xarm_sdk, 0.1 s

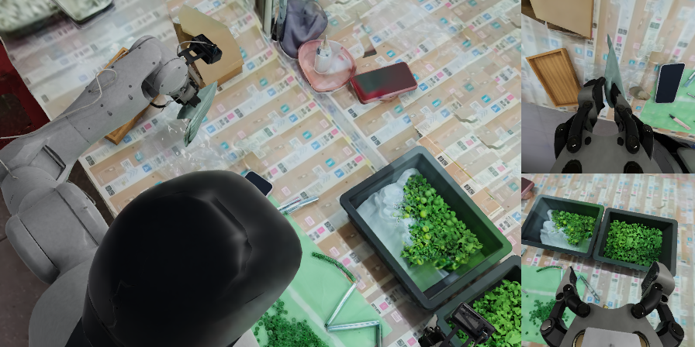R 454 -259 239, 81 8 -58, 12 -99 3, 121. L 404 513 181, 31 12 -94, 11 -99 -8, 9. Camera 13 -204 1451, 28 33 -90, 77 -64 0
right.set_servo_cartesian([454.4, -259.2, 238.7, 177.5, -54.4, 9.0])
right.set_gripper_position(850)
left.set_servo_cartesian([404.4, 512.9, 180.6, -174.9, -18.7, 4.9])
left.set_gripper_position(61)

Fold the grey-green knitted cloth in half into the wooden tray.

left.set_servo_cartesian([382.9, 537.4, 183.6, -172.7, -18.4, 3.7])
left.set_gripper_position(0)
